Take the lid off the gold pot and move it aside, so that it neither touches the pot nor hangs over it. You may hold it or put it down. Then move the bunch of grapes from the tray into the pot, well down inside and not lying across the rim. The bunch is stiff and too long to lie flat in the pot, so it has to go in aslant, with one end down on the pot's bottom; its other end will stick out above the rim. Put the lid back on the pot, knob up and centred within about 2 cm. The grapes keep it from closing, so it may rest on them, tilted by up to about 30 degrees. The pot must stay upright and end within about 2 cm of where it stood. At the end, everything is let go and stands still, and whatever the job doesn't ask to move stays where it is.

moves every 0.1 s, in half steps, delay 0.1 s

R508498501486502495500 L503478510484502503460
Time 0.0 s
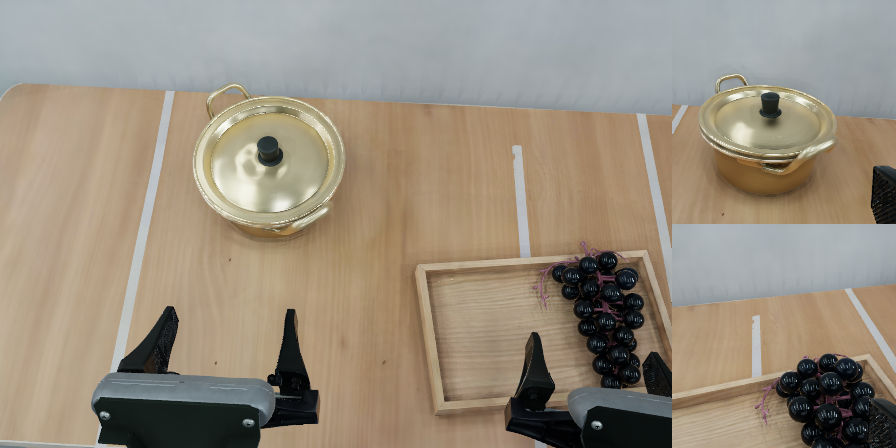C562 R557643294510534593599509486100 L479636301509523597599489493099

R516494503469502488500 L505456520468502504460
R521492507457502485500 L507440538456504507471
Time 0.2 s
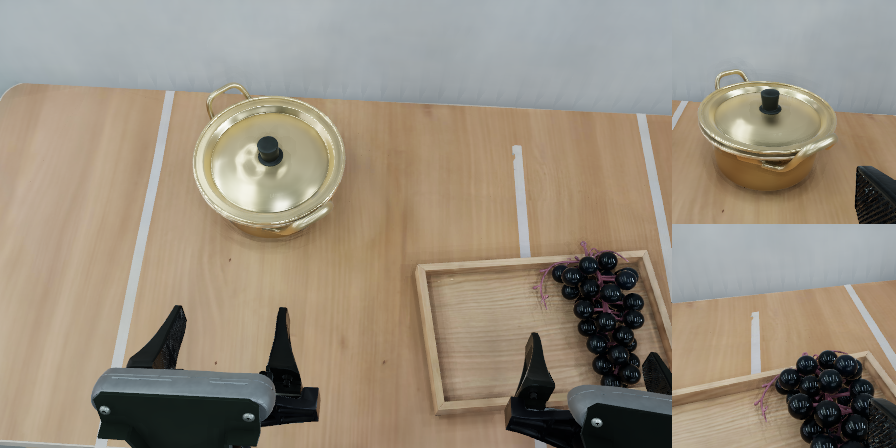C562 R558644294510538592599508485100 L479635302510528596599489493075

R525490508455500481500 L508440550453504510490
R527494510453500481500 L509456564450504508500
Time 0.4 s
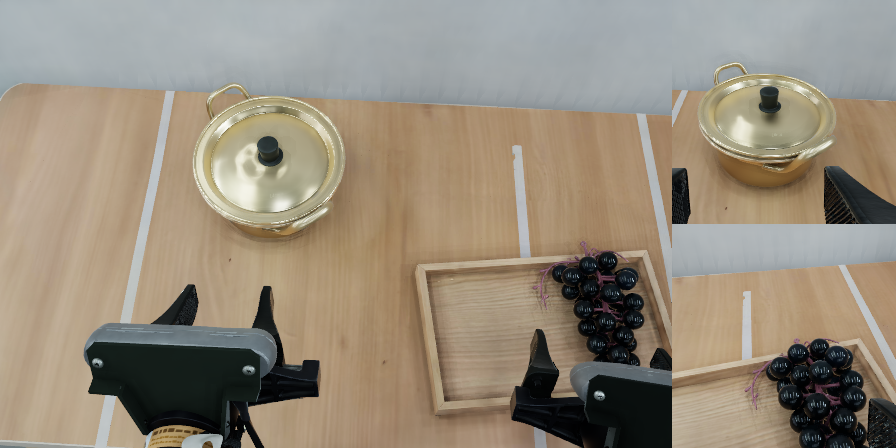C562 R559643295512548587599503485100 L479630305510540591599491493057

R527496512453498483500 L509466574450502508500
R521498509465498489500 L506482554466500504500
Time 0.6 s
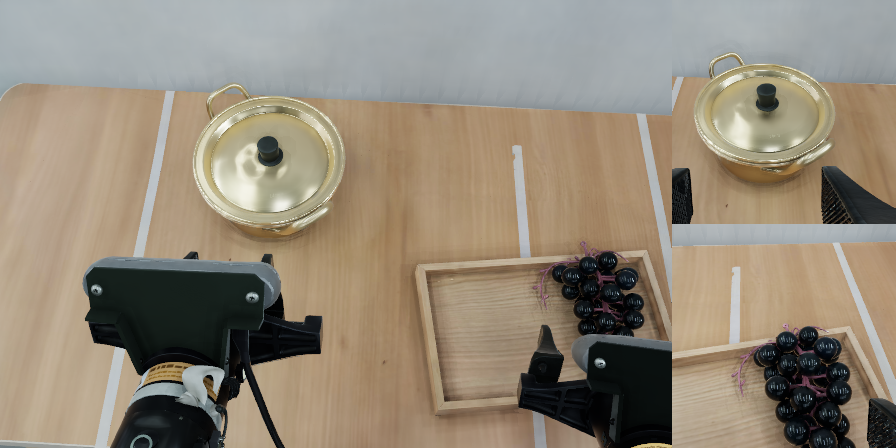C562 R561642296514559580599497485100 L480626310510552585599492493056

R519500509467496490500 L504492558468502504500
R517504511466494495500 L507500566464502505500
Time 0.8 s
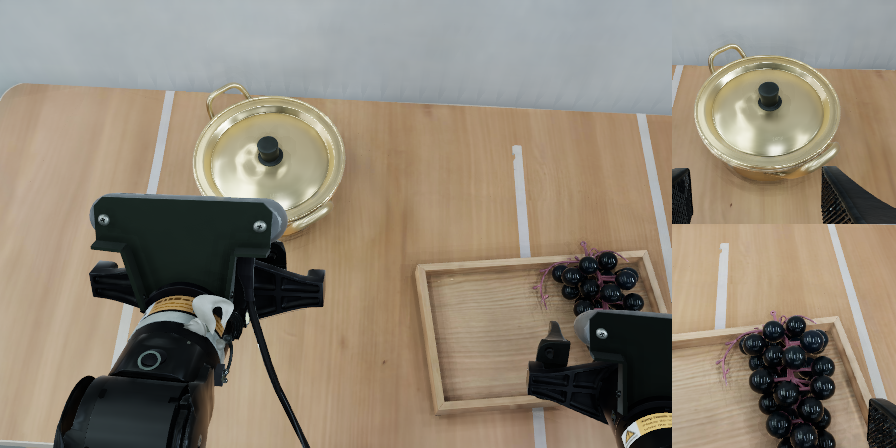C562 R562642297516566574599492486100 L480624315509560579600494494056

R517502511467494494500 L507500564468504504500
R515502513468494496500 L507508568468502504500
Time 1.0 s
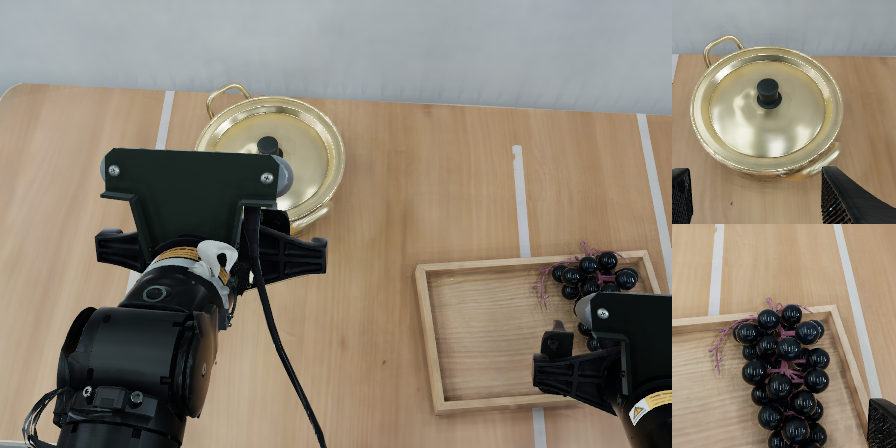C562 R564642298516572567599489489100 L481624320508568573600495493056

R515504515468494498500 L507518572466502504500
R515506513468494498500 L507520572468502504500
